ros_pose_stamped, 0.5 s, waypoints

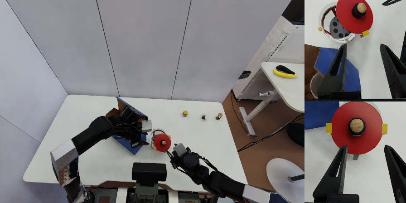R 216 -110 149, 74 49 -46, 60 -79 12, 51. L 234 21 214, 14 -63 -76, -98 -20 -1, 47. Camera -45 -3 853, 62 1 -78, 5 -100 3
right_pose: {position: {x: 0.2164, y: -0.1100, z: 0.1490}, orientation: {x: -0.798, y: -0.303, z: -0.508, w: 0.117}}
right_gripper: {position: 0.0511}
left_pose: {position: {x: 0.2343, y: 0.0211, z: 0.2135}, orientation: {x: 0.725, y: -0.597, z: 0.269, w: 0.214}}
left_gripper: {position: 0.0474}

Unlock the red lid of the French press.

right_pose: {position: {x: 0.2148, y: -0.1062, z: 0.1485}, orientation: {x: -0.797, y: -0.304, z: -0.508, w: 0.122}}
right_gripper: {position: 0.0498}
left_pose: {position: {x: 0.2344, y: 0.0216, z: 0.2141}, orientation: {x: 0.727, y: -0.595, z: 0.269, w: 0.213}}
left_gripper: {position: 0.0484}
